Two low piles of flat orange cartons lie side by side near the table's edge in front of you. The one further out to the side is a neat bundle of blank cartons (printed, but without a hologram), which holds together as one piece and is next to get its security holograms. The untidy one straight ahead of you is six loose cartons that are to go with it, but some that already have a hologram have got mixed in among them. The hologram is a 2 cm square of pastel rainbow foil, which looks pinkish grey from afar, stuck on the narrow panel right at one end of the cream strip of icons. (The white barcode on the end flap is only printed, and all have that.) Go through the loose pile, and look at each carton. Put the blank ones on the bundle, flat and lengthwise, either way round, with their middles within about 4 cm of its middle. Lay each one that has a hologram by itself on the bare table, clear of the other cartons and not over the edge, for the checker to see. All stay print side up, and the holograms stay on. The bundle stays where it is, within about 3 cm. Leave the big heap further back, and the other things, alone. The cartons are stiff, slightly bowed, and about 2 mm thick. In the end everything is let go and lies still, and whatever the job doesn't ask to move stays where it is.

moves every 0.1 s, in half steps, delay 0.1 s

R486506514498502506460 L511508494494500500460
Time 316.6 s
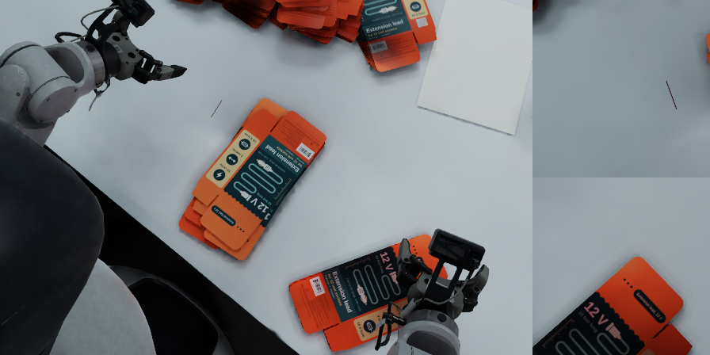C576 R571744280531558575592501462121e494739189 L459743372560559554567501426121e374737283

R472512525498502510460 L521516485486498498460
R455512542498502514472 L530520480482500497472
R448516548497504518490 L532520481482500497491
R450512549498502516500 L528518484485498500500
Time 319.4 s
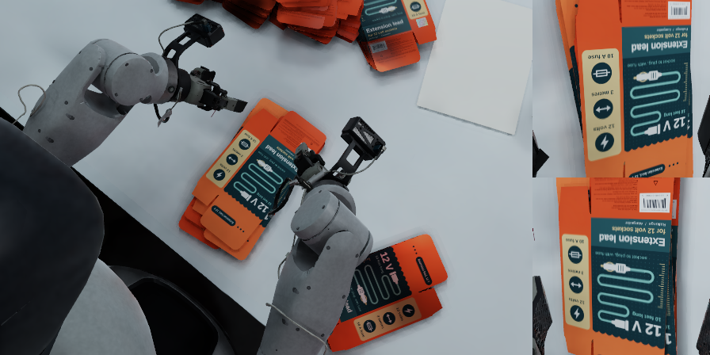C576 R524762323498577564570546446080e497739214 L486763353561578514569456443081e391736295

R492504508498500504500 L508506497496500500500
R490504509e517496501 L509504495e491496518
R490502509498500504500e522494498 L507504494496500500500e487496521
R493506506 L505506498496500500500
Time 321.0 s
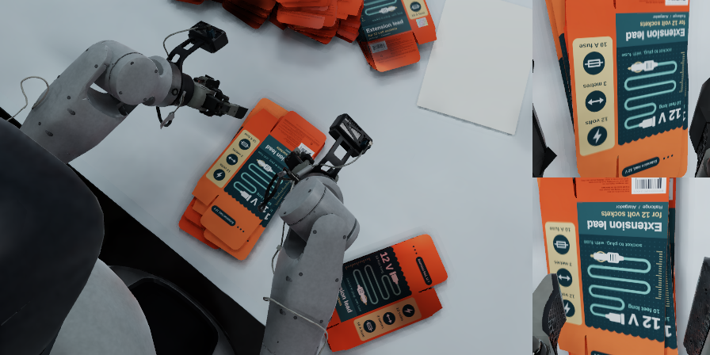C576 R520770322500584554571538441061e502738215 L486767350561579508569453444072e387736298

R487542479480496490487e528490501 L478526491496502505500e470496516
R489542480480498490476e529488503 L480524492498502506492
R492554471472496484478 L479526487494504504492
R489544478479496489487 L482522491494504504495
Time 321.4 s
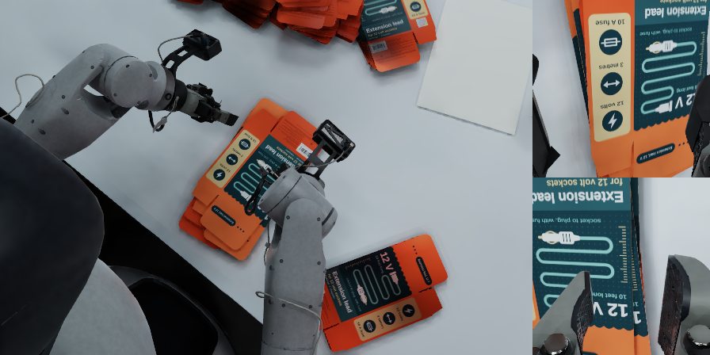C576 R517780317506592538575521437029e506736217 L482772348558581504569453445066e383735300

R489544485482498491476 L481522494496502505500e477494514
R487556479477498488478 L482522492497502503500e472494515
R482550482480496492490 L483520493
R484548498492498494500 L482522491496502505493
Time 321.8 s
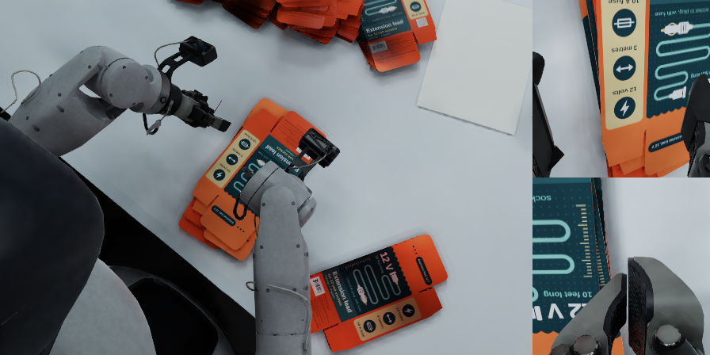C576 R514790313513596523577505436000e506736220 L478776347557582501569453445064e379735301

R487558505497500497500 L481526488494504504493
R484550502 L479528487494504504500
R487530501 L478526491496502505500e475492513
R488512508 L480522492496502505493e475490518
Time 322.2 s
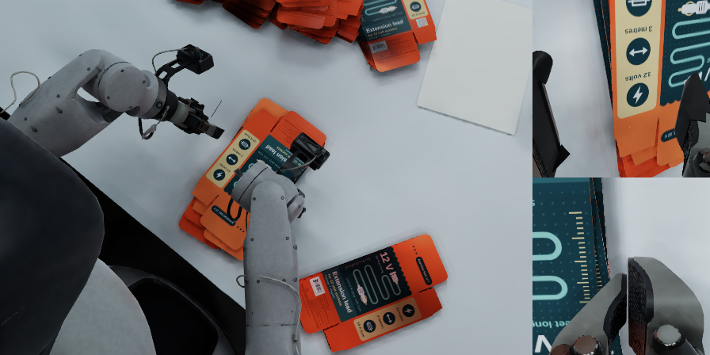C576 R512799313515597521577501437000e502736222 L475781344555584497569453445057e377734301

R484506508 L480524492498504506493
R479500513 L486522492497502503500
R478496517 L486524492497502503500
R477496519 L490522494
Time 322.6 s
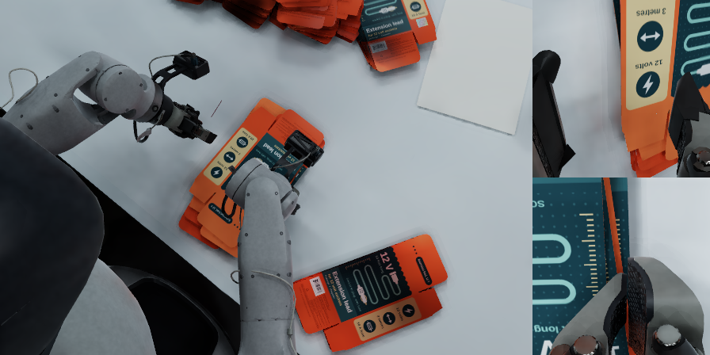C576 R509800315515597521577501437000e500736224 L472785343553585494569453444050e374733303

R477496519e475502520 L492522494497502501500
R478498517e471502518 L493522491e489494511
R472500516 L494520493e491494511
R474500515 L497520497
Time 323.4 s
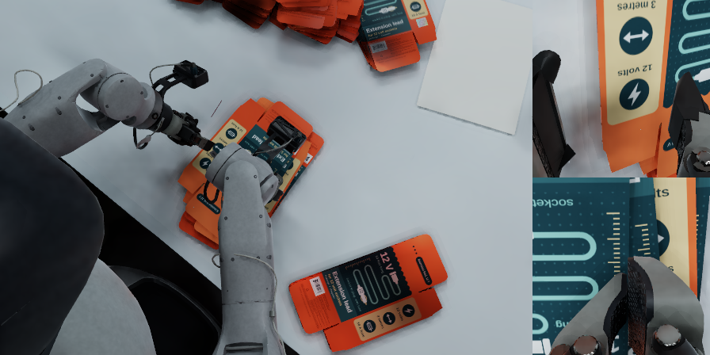C576 R502799321515597521577502437000e494736230 L471791341552585492569453444050e372733303

R487500510e474500511 L502510496
R484502507 L501508498
R493496501 L502508496
R502490496 L503508497
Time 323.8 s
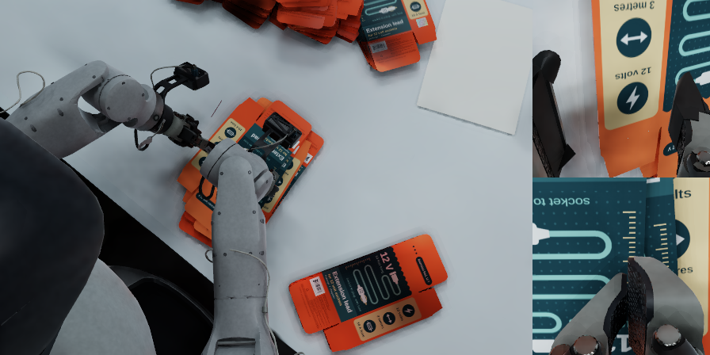C576 R500799323515597521578501437000e491736232 L471793341552585492569453444050e373733303

R505488498 L502508496
R505494498 L501506498
R503496499e491502501
Re488502502
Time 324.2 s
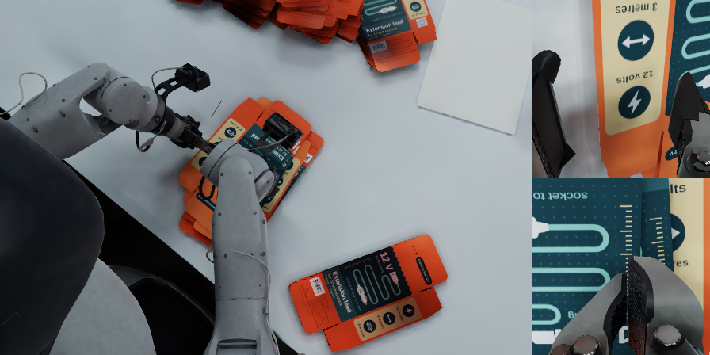C576 R500798322515597521578501437000e491736231 L471794341552585492569453444050e373733303

R496500500
hold
hold
hold
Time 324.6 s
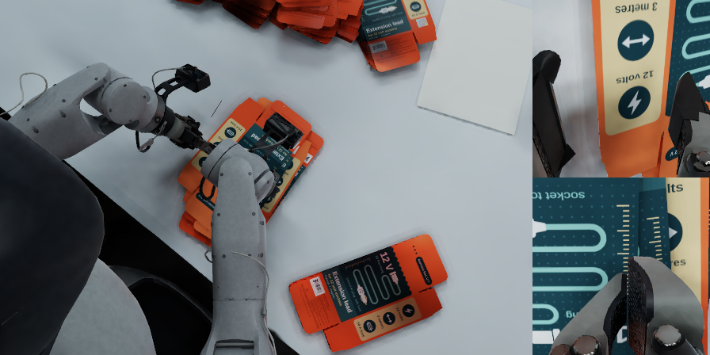C576 R500798322515597521577501437000e490736231 L471794341552585492569453444050e373733303

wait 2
R501504483 L502500501
R500508463 L504500502
R500516470 L506498502
R499518487 L508498501
R489508506 L508498501
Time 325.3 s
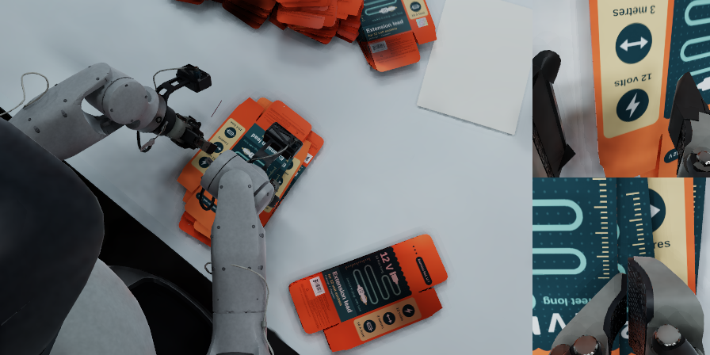C576 R500799318515597521577502437000e490738227 L472794341552585492569453444050e374733303

R477504514e470496520 L506498502
R484496513e472498515 L506498502499500502500
R491492501 L506500502
R498494495505498515514 L506498500
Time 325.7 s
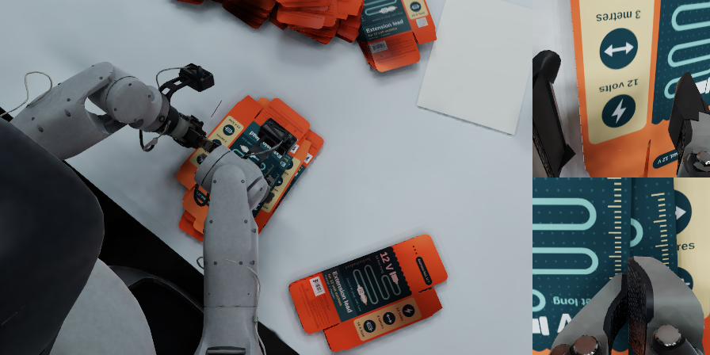C576 R498799320515597521578501437000e486738228 L473794341552585492569453444050e375733303

R497494497513496527508 L506500500
R503498493516498530511 L506500500
R503498493515498532506 L506498502
R501498492515498532500 L506498502
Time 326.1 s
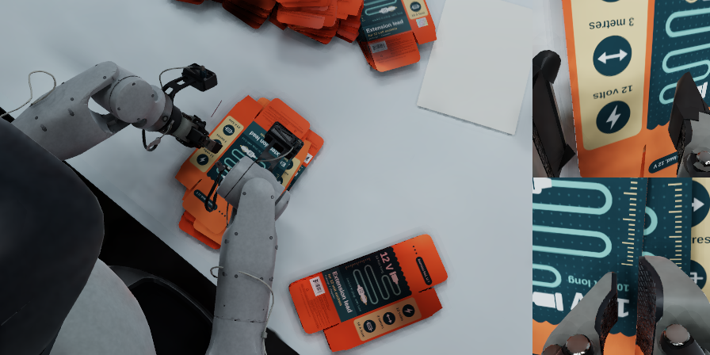C576 R496798320495595530577522441011e487739224 L474794341551585492569453444050e376733304

R503498493514498529500 L506498502
R501498492514498529507 L504500500
R502498494515498532507 L504500500
R503500493515498532512e522500483 L506500500
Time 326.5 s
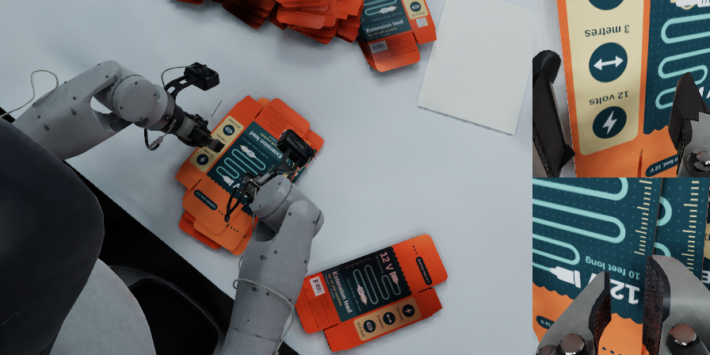C576 R495796320472587541571547447018e488740220 L475794341551585492569453444050e377733304

R504502491513498531508e526500485 L506498502
R506504490512496529505 L506498502
R505500493514496529500 L506498502500502500500
R503500493513498531508 L506498500
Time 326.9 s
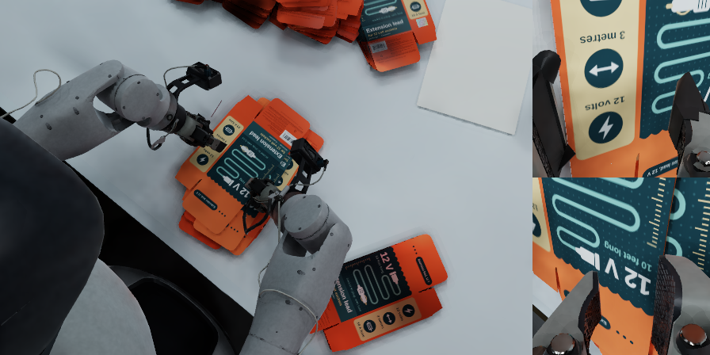C576 R494795319452573549559568457027e491740217 L476794342551585492569453444050e378733305

R503500493513498531507 L506498500
R500498494513496531500e533492503 L503504499
R500498496513496531500e538490507 L500508500
R507514494507498516500 L500512500
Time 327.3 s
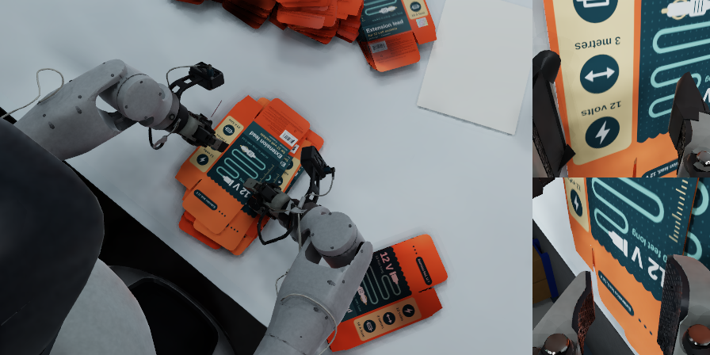C576 R493793318435553555541585467034e495739218 L477794342551585491568453444050e379733305

R503522497 L500516500
R496512505 L500512500
R490504509 L500508500
R483504510e511498500
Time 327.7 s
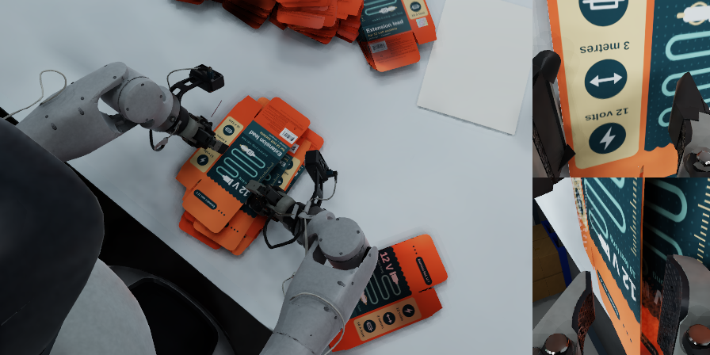C576 R494796318433549556538587469034e497738220 L477797342551585491568453444050e379734305

R480504511e513496499
R484504507
R488500508
R492500503497500501490
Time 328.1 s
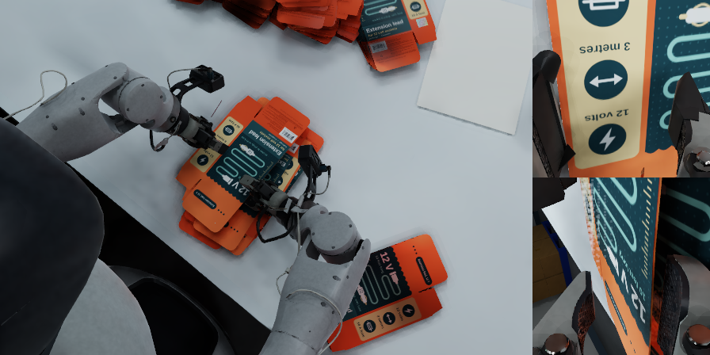C576 R490795321433549556537587469034e498738220 L477797342551585491568453444050e379734305

R498502499500500500490
R504502495500500500481
R505504493500500500486e516496493
R507502494500500500480e518496492
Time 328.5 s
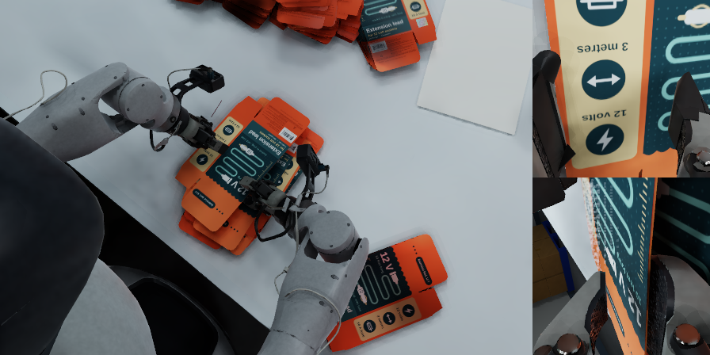C576 R490795321433548556537588469017e498738220 L477797342551585491568453444050e379734305

R508504490500498500486
R507494494501498503494 L498480506
R504490495500500504495 L496460509
R501458498504500506495 L509438519507496494500
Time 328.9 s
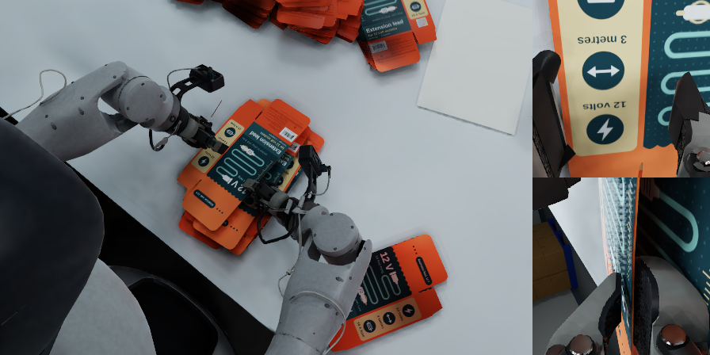C576 R490794321431546556536589470005e500738219 L477795342551586491568453444050e379733305

R500430500507500509496 L523430523510492491500
R499428502508500508500e514500476 L524442516509492493500
R498436504508500508500e518498477 L523452514508494492500
R499468497 L514472508504498495500
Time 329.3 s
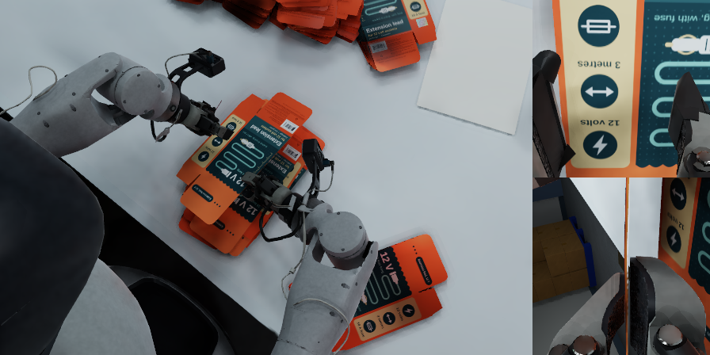C576 R490781321429539558529592475002e501738216 L481784345555584498569454444050e379733306

R500492496 L504488506
R497502497
hold
hold
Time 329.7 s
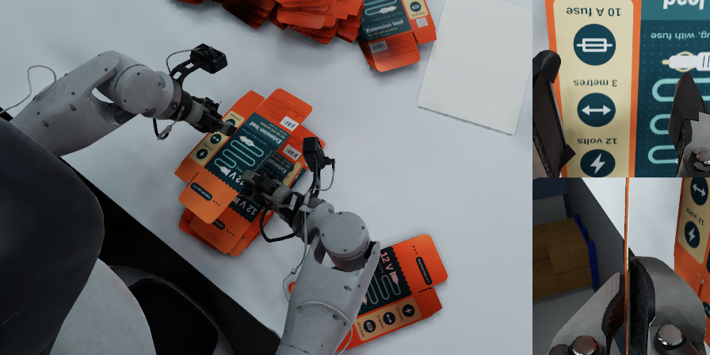C576 R490778321428538559529593476002e502738214 L482781346556583500568453444050e379733306

R510500487500502500499 L506474507503496497509
R521500474500506500499 L514450514507494494509
R539502458500510500499 L517438516507496494517
R546502445500512500499 L517438518507496494513
R541504452498510499499e521494444 L513452516507496494508
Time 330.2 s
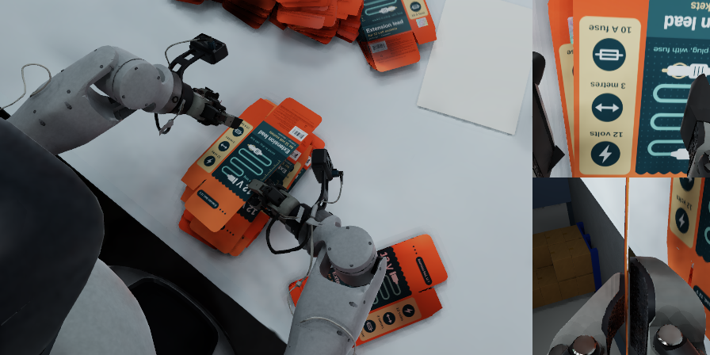C576 R494778315431537562527593475002e503738208 L485772348559581505569453445066e380733307

R541504454498510499499e524490443 L510460513506496496511
R544504445499510497499 L509460510506496496510
R548506440498512499499 L513458512506496496506
R550504443500512500499 L506476507
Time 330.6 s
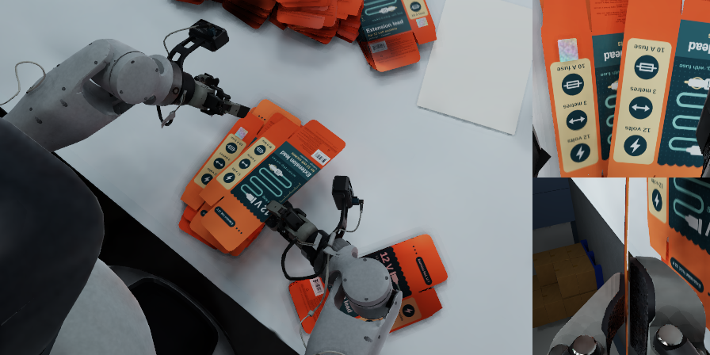C576 R503778305436537567525593472002e505737197 L487763351561579510569453445079e381732308

R550502443500512500499 L504490502e492494514
R550502443500512500499 Le488494513
R548502442500512500499e512480444
R548502442498512499499e514476445
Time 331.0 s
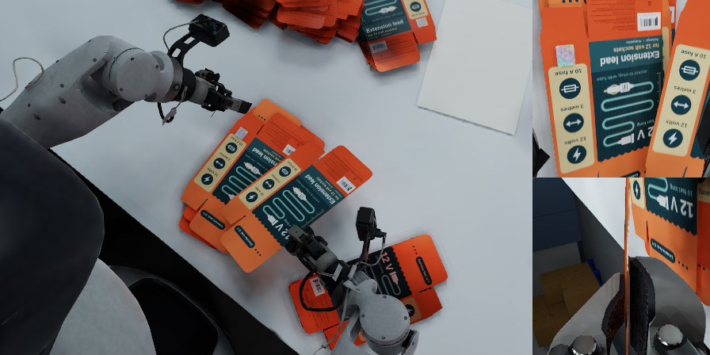C576 R513778294441536572522593471002e505735186 L488761351561578511570454445080e381731311

R548506440499510497499
R550502443501512498499
R550502443498512499499
R548502442498512499499
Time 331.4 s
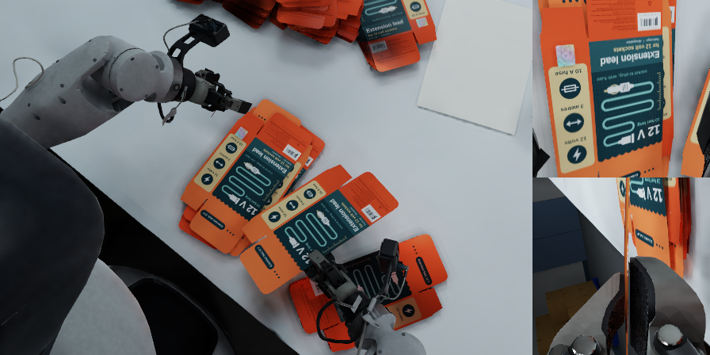C576 R522778283448537577520593469002e507731177 L488761351561578511569454445080e381731311

R548502442500512500499
R548502442500512500499 Le491494511
R550504443498512499499e510474465 Le491494511
R550504443498512499499e512472466
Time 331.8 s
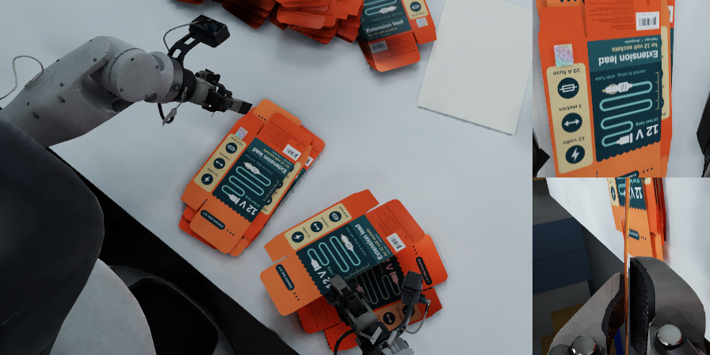C576 R530778273453536581518593468002e506728171 L488761351561578511569453445080e380731311

R549506438498512499499
R548504440500512500499
R548506440497512501499
R550508441497512501499
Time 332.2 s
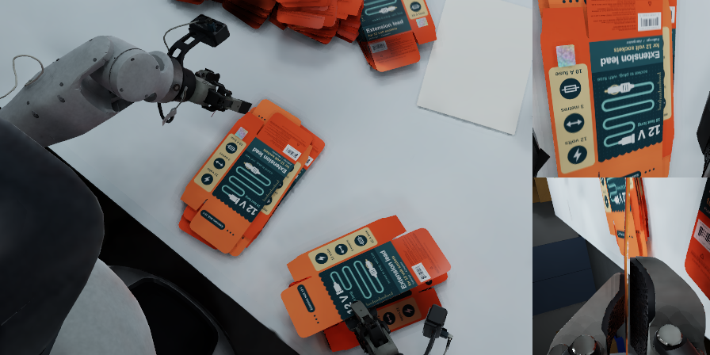C576 R541778260461536585515593467002e507723165 L488761351561578511569454445080e380731312

R545508447500512500499
R532530464500508500499e514490497
R521550476e519500512
R510548487
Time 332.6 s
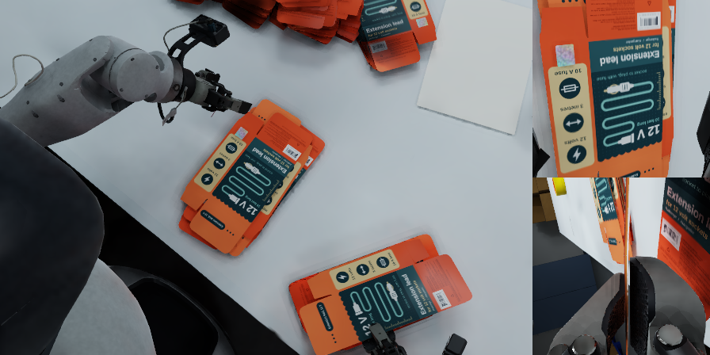C576 R548782251466536587512593467002e508721163 L488761351561578511569454445080e380731312

R505532498
R502526501494502498514
R503528497489502495508 Le492496508
R502528496485500494516 Le492496508
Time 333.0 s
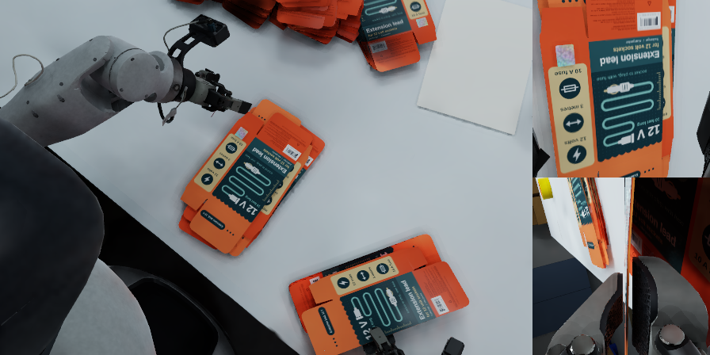C576 R549789250467539586513592463007e510722166 L488761351561578511569453445080e380730312

R500532494483500493510e510488491
R499528497483500493517e510488491
R496526498481498494512
R504512484484498496512
